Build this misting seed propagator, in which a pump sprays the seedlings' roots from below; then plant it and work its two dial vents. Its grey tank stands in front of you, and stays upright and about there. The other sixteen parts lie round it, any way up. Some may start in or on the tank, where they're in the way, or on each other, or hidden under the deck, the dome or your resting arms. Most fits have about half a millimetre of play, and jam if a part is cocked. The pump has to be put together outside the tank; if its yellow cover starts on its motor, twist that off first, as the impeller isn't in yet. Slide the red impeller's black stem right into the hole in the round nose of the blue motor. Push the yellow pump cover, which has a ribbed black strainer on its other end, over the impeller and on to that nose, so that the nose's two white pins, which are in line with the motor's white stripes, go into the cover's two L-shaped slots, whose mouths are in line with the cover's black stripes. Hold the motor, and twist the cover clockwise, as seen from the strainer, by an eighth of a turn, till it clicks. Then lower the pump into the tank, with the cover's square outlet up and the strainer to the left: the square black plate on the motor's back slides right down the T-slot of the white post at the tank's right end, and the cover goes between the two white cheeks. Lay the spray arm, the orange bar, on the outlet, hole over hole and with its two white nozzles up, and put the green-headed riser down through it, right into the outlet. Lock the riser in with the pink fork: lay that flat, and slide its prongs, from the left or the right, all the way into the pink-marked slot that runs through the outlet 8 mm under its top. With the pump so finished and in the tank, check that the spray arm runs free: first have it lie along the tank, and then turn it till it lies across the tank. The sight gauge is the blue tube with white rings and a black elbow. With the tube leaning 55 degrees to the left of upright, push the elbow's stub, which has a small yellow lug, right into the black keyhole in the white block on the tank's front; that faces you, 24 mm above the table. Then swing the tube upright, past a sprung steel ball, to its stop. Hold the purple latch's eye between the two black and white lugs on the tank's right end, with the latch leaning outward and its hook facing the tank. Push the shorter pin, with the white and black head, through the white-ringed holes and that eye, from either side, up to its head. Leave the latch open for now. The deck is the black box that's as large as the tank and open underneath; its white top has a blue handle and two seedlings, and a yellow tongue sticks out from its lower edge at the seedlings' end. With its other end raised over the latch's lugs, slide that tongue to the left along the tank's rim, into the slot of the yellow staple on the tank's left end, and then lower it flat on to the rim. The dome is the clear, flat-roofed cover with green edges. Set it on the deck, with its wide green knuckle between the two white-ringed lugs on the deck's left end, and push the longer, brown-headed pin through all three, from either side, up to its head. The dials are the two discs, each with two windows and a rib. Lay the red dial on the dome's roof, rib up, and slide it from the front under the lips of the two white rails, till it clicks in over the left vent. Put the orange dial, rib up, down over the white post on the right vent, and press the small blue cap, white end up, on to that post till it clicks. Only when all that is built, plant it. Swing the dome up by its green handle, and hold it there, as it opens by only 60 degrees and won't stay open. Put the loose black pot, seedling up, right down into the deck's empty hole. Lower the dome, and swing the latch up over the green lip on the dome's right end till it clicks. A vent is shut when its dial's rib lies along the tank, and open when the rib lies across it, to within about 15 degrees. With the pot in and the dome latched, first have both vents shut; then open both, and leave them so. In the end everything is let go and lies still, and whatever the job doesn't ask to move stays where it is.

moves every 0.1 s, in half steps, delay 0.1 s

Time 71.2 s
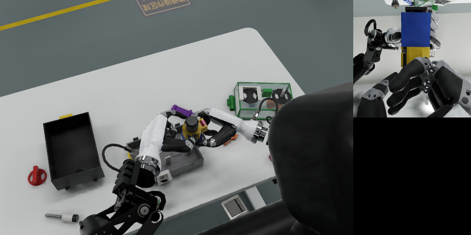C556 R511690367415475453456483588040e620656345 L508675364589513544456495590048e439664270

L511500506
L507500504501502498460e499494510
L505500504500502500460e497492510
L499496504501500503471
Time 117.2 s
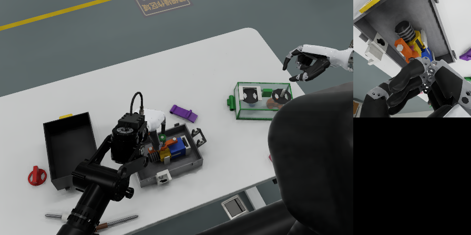C556 R576680409407527476475501597033e640625335 L490712377549587492513502599019e451663289

L500514500e493492502
L491508503
L492512499
L494514498
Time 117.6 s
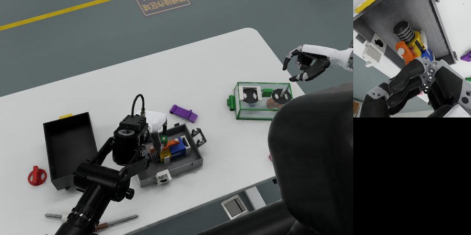C556 R576680409407527476475501597033e640625335 L491713378550586492513501599019e451662289

L492518498
L500500500500500500490
L500500500500500500490
hold
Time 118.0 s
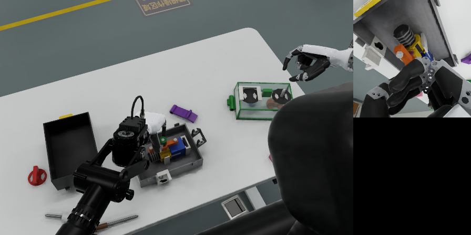C556 R576680409407527476475501597033e640625335 L491714377549587492513502599019e451662289

L496506499
hold
hold
L498500499501500498490
L496498499500500494490
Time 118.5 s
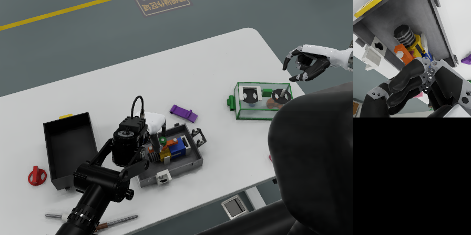C556 R576680409407527476475501597033e640625335 L491715377550586492513502599019e451662289

L494500498
L496500501
hold
hold
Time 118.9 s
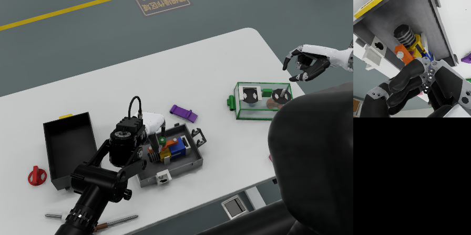C556 R576680409407527476475501597033e640625335 L490715377551585491513502599019e450662289

L500504500
L500508500
L500508500
L501510498
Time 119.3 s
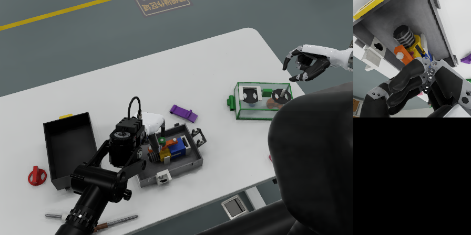C556 R576680409407527476475501597033e640625335 L490716377552585492513502599019e450663288

L501512498
L501510498
L501510498
L500512500
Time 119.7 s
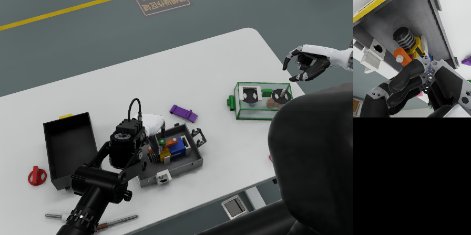C556 R576680409407527476475501597033e640625335 L490717377552585492513502599019e451663288

L501510498
L499506497e494492504
L500500500
L500500500500500500490
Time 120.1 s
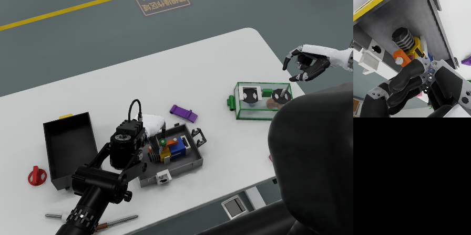C556 R576680409407527476475501597033e640625335 L490718377552585492513501599019e450662289

hold
hold
hold
L498500499500500500530
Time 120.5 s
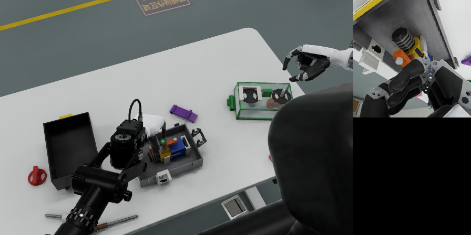C556 R576680409407527476475501597033e640625335 L490717378552585492513501599019e450662289

L496500499500500500530
L498500499500500500520
L500500500500500500505
L500460500
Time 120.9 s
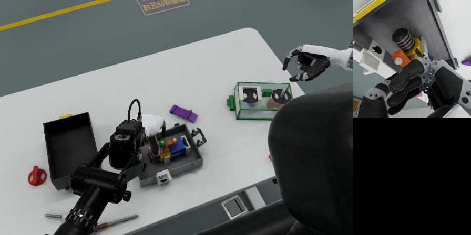C556 R576680409407527476475501597033e640625335 L490718378552585492513501599039e449661289

L500420500
L496434505
L497476503
hold
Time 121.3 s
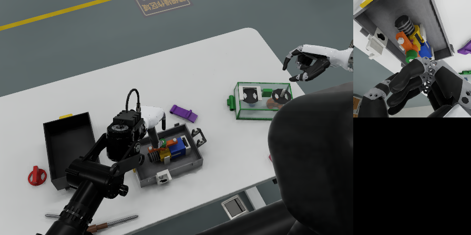C556 R576680409407527476475501597033e640625335 L490708377552585492513501599039e447659288

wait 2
R501504496498506508500 L472490489502494492500
R500510494493512517500 L449480475503486484500
R504516489490512518500 L429482467503482484500
R503512490494508511500 L451492476501488490500
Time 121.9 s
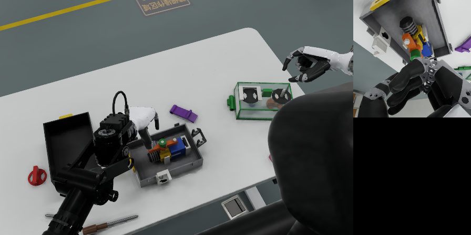C556 R576681409403517481482502598033e641626334 L483703374560580498506498600039e443660282

R502512492494508511491 L449492475501488490500
R501512492491512516491 L447482470503486484500
R501516490488514517495 L431482465503482484500
R501512492493508510500 L452492474501488490500
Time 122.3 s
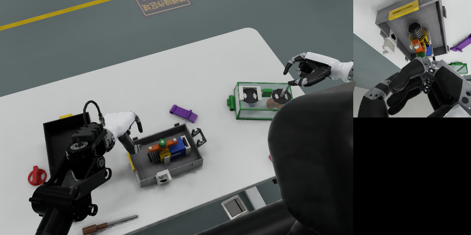C556 R576683408401506489489506599029e642627333 L473699369568573506496495600039e438660273

R502510492493508510500 L452492474501488490500
R500510494491514514500 L446482472503486484500
R501516490489514515500 L431482465503482484500
R503512490493508510500 L454492475501488490500
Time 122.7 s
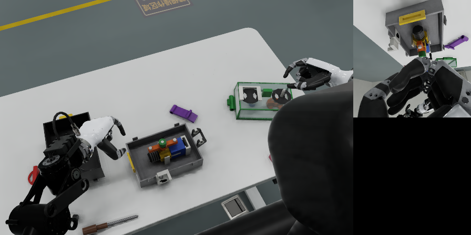C556 R576685407400496497496511599029e642628332 L463695364574565515486494599039e434659263

R502510492493510510500 L454492473499488489500
R498510493489514513500 L448482471503486484500
R499516489487514515500 L433482466503482484500
R501512492491508510500 L455494475499488489500
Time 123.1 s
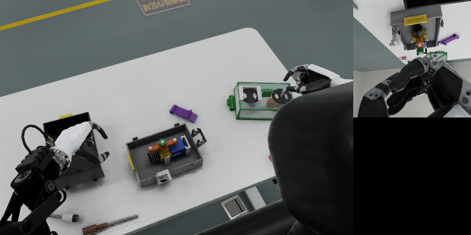C556 R576686406401487506504518598029e643629332 L453691359579557523476494597039e432658255

R499510491491508510500 L454492475501490490500
R499510491487512513500 L446482472503486484500
R499514489487514515500 L429484465501482484500
R501510492491510510500e505510491 L455494475501488490500
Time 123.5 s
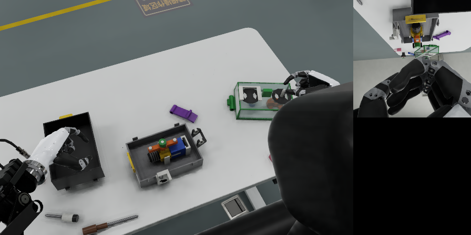C556 R576688404403480516510526596029e643630331 L443687354582548531467495594039e431655248

R499510491491508510500e507510490 L454492475501488490500
R500510494488512511500 L446482472503486484500
R499514491485514514500 L431482465501482484500
R498508493489510509500 L457494476499488489500
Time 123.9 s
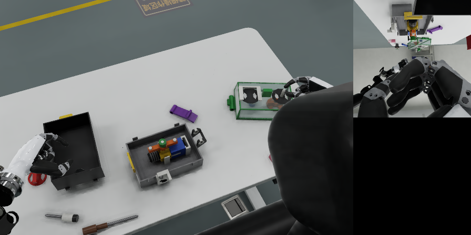C556 R577690403407474525515535593029e644631330 L433683349583538541458496590039e430653242

R498508493489508507500 L457494476501488490500
R500510494488512511500 L446482472503486484500
R501512492485514514500 L432482463502482482500
R497508491489508509500 L455490475501488490500
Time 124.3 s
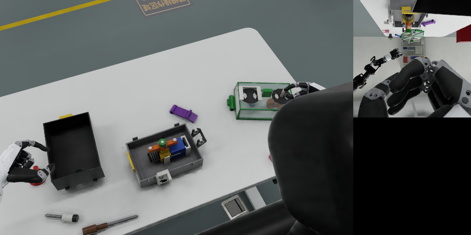C556 R577692402412469535520544588029e644632329 L423680344582529549449499586039e430651238

R497510491486512510500 L483502488
R501514490478520516500
R499518485473520519500
R498518487473520519500
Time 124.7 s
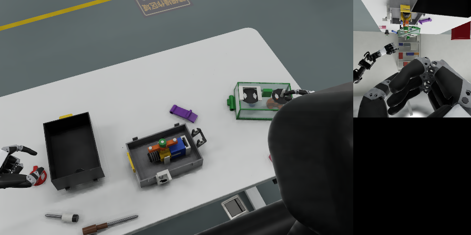C556 R577694401420467550524558578029e644632329 L421680343582528551447500585039e430650236

R499516489475520519500
R498516487473520519500e506510489
R496516486473520519500e506508489
R498516487471518518500
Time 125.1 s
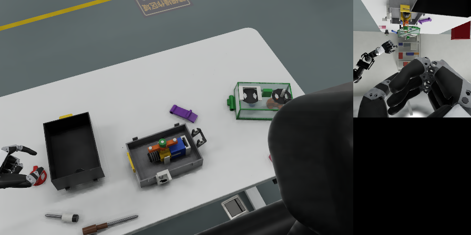C556 R577697399434468568526575561029e645633328 L421680343581528551447500585039e430650236

R496518486471518518500
R497514489473518519500
R498514487471518518500
R497514489471516518500
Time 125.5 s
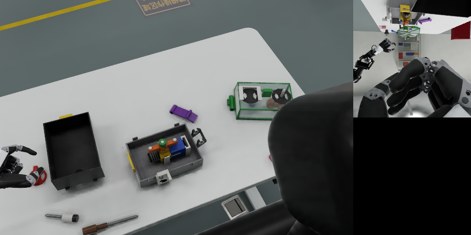C556 R577701397448476582522589540029e645633327 L421680343581528551447500585039e430650236

R497514489471516518500
R499514489471516518500
R497512489471516518500
R499512491473516519500
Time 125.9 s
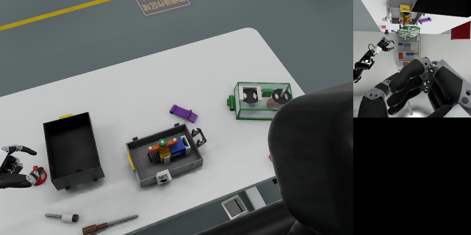C556 R577705395462489592513598518029e645633327 L421680343581528551447500585039e430650236

R499512491472516521500
R499512491470516520500
R499510489470514520500
R499510491473514519500
